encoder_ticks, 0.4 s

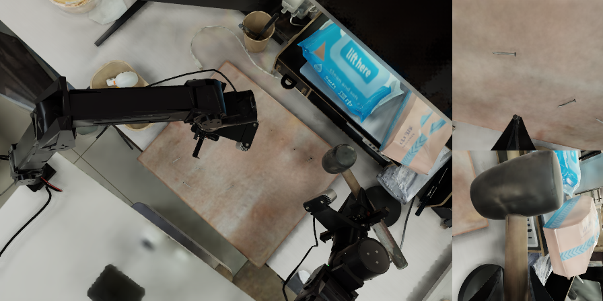R joints -7 77 41 7 -20 -80, 405 -289 144, 83 25 -50, 55 -22 81, 20. L joints -39 123 103 -68 -9 33, 341 56 64, 8 10 -99, -95 -29 -11, 1. Camera 180 -122 1022, 14 11 -98, 64 -77 0
1974,2922,2510,2124,1823,1138,20,1603,3445,3219,1269,1946,2420,1

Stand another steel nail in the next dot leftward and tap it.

1974,2922,2510,2124,1823,1138,0,1596,3385,3108,1491,1994,2333,0
